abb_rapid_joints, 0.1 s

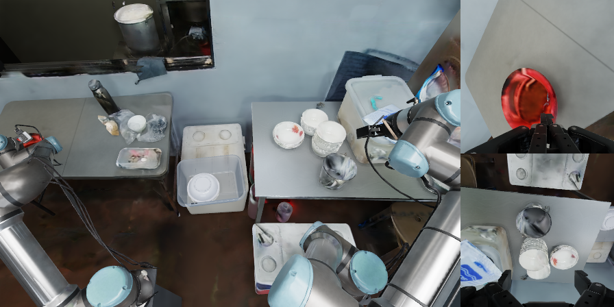R joints 46 -127 110 -94 -70 -42, 372 -452 423, 48 1 -88, -3 100 0, 87. L joints 126 -36 68 -159 -88 -98, 662 1048 50, 46 37 -81, -56 -58 -59, 2. Camera -119 20 1069, 57 -1 -82, -5 -100 -2
T_ROB_R: MoveAbsJ [45.6,-126.9,110.0,-93.8,-70.2,-42.0], vmax, fine, tool0;
T_ROB_R: g_MoveTo 86.8;
T_ROB_L: MoveAbsJ [125.8,-35.5,68.0,-158.9,-88.2,-98.2], vmax, fine, tool0;
T_ROB_L: g_MoveTo 2.4;

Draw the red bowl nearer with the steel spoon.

T_ROB_R: g_MoveTo 87.2;
T_ROB_L: MoveAbsJ [125.5,-35.3,69.3,-161.9,-87.4,-98.9], vmax, fine, tool0;
T_ROB_L: g_MoveTo 0.3;
